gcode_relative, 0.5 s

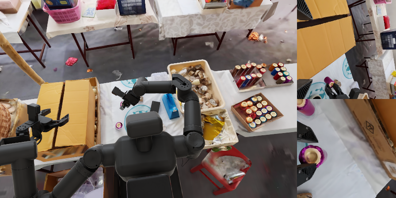R 435 134 129, 27 35 -90, 85 -53 4, 43. L 270 439 424, 75 -29 -59, -38 -93 -2, 108. Camera -193 -15 1288, 49 -3 -87, -10 -99 -2

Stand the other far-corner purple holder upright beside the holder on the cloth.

T1 G91 G1 X-35.9 Y34.3 Z-1.7 A1.5 B1.2 C5.0 S0.0
